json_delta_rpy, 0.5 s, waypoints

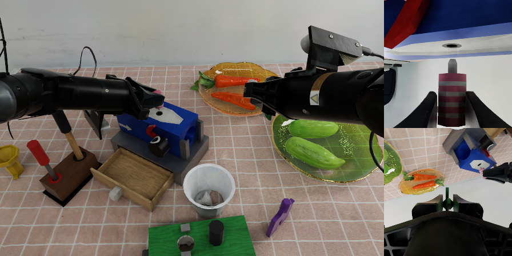R 367 -92 237, 73 35 -59, -15 92 35, 17. L 465 104 164, 52 -71 -48, 81 59 -1, 19. Camera 13 19 529, 70 1 -71, -1 -100 -3

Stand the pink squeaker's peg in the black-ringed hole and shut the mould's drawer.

{"right": {"position": {"x": 0.1, "y": 0.0, "z": 0.3}, "grip": 0.00}, "left": {"position": {"x": 0.8, "y": 0.9, "z": -18.5}, "rotation": {"roll": 0.1, "pitch": 2.8, "yaw": 0.3}, "grip": 0.00}}
